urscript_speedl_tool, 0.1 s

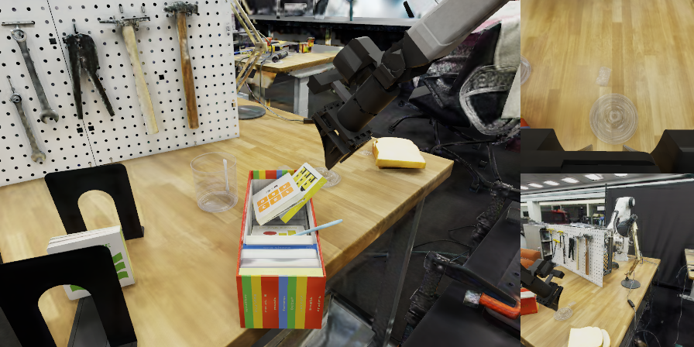R 152 316 619, -42 79 45, 73 -1 68, 40. Camera 383, -1 48 88, 100 3 0

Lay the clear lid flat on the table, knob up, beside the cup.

speedl(in_tool([-0.020, 0.009, 0.008, -0.03, -0.02, 0.03]), a=5)
rq_move(117)
